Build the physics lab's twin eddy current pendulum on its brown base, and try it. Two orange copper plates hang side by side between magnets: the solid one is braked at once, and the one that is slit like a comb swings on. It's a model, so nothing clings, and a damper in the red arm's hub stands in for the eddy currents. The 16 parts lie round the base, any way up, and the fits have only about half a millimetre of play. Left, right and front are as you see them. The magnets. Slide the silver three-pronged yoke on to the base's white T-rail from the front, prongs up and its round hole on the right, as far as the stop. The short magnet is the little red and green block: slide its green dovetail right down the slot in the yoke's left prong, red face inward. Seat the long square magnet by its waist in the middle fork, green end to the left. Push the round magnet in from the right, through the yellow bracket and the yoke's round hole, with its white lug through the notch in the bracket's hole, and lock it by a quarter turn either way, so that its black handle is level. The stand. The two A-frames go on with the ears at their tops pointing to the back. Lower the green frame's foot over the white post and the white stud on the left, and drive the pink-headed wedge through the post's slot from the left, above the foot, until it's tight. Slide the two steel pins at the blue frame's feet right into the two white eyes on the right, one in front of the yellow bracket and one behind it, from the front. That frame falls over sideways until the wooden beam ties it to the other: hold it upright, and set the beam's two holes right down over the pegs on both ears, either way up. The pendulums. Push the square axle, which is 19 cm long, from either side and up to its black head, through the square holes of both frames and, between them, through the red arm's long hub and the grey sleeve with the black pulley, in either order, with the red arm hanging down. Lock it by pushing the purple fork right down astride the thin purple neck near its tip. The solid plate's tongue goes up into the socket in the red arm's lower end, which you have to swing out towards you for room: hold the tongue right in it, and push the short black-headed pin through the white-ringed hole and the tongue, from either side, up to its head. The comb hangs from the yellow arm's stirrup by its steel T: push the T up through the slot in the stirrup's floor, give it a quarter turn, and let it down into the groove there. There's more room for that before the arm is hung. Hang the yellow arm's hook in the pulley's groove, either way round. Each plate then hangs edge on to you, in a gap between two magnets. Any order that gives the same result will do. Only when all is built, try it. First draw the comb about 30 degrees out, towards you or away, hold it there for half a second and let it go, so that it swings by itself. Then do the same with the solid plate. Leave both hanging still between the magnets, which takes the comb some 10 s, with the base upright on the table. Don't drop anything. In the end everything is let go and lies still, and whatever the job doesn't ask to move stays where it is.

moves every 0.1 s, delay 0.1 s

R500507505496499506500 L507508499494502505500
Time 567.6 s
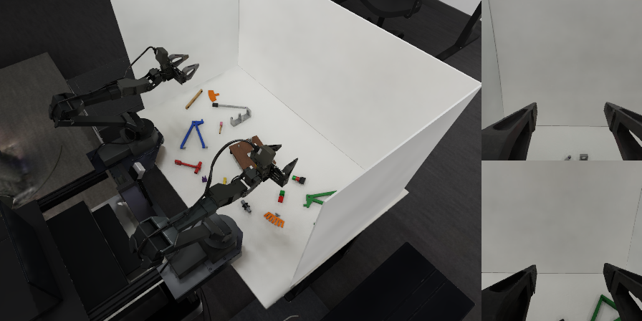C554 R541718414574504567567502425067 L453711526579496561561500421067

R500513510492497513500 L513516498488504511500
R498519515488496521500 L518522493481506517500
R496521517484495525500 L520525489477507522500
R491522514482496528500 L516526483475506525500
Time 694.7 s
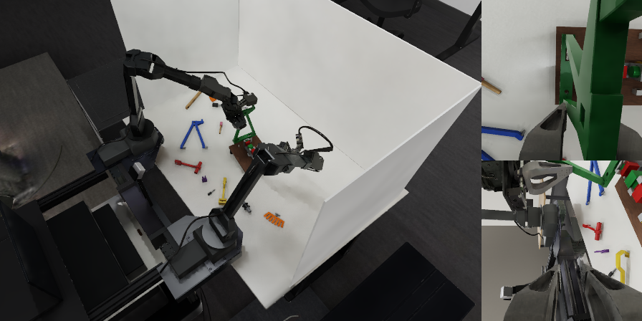C554 R522760444411521541523597499019 L499769485522597511547500412009

hold
L501501499
L502502497500499500492
L502503496
L502503494501499499492
L502501495
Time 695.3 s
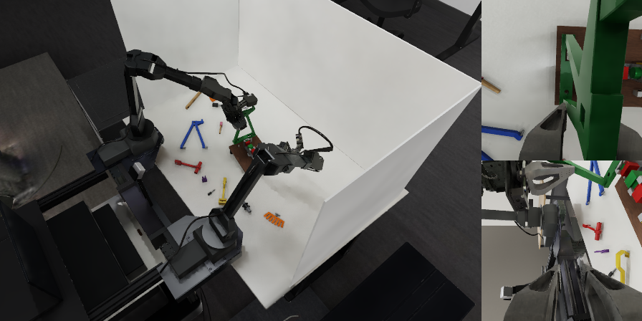C554 R522760444411521541523597499019 L499770484521597512548500412009

L501500497
hold
hold
hold
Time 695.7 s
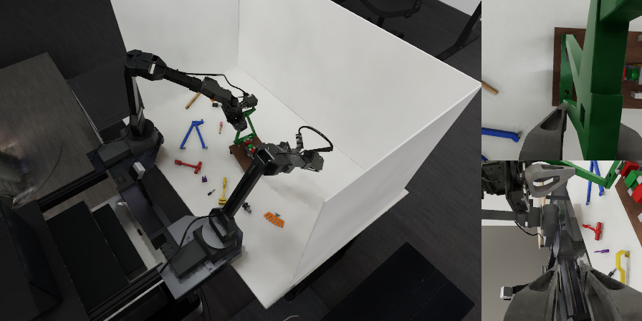C554 R522760444411521541523597499019 L499770483522597513548500412009

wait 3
L499501501
L499502501
L500503501
L500503501
L500503501
L500504501
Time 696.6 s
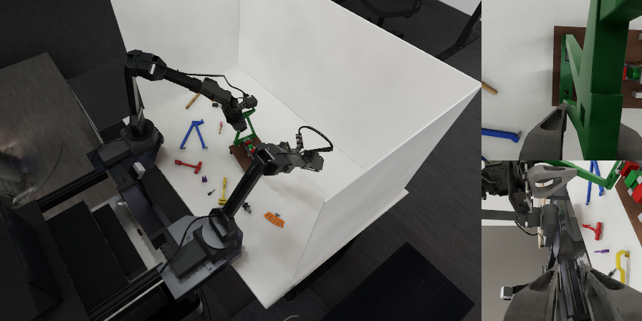C554 R522760444411521541523597499019 L499771483522597512548500412009

L500504501
L499503501
hold
hold
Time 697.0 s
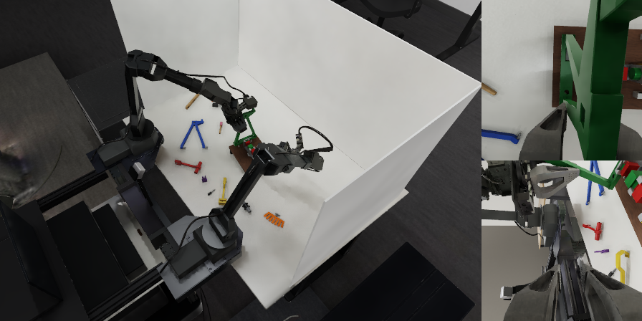C554 R522760444411521541523597499019 L499772483522597513548500412009

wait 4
L500503500
L500506500
L500508500
L501509500
L501506500
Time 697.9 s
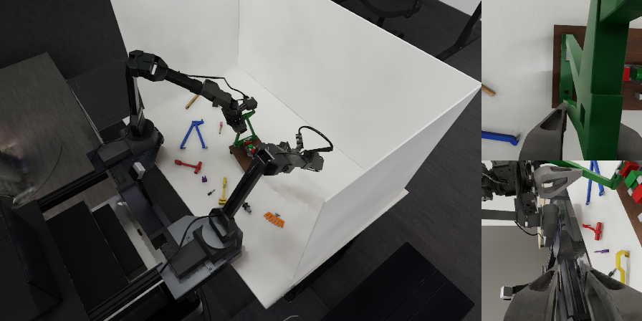C554 R522760444411522541523597499019 L499774483522597513548500412009

L501502500
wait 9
L500503500
L500506500
L500507500
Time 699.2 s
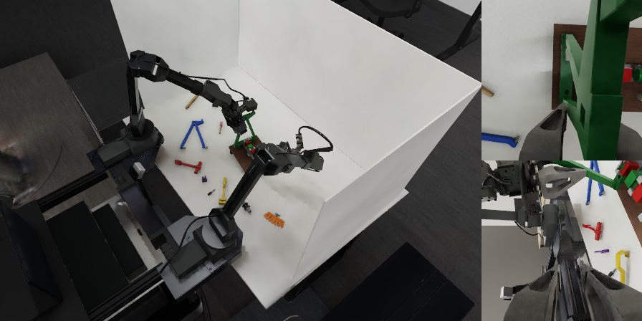C554 R522760444411522541523597499019 L499775483522597512548500412009

L501507500
L500508500
L500507500
L500504500
